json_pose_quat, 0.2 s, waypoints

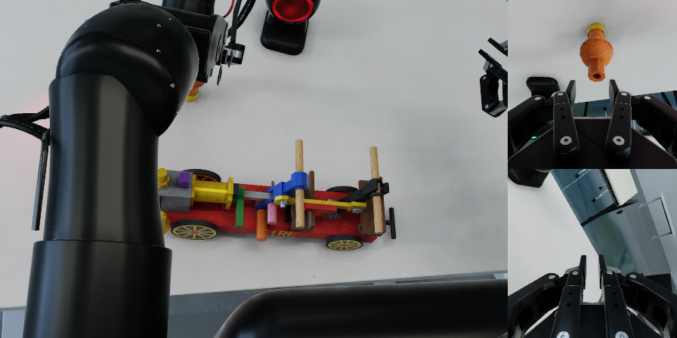R 479 -305 242, 88 7 -47, 44 -47 77, 17. L 540 115 137, 48 -13 -87, 25 97 -1, 44. Camera 3 197 883, 41 -18 -89, -9 -98 16
{"right": {"position": [0.479, -0.305, 0.242], "rotation": [0.240, 0.724, 0.457, 0.457], "gripper": 0.017}, "left": {"position": [0.540, 0.115, 0.137], "rotation": [0.256, 0.118, 0.959, -0.037], "gripper": 0.044}}

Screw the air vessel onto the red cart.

{"right": {"position": [0.480, -0.305, 0.242], "rotation": [0.241, 0.725, 0.457, 0.456], "gripper": 0.018}, "left": {"position": [0.540, 0.119, 0.135], "rotation": [0.254, 0.112, 0.960, -0.035], "gripper": 0.043}}
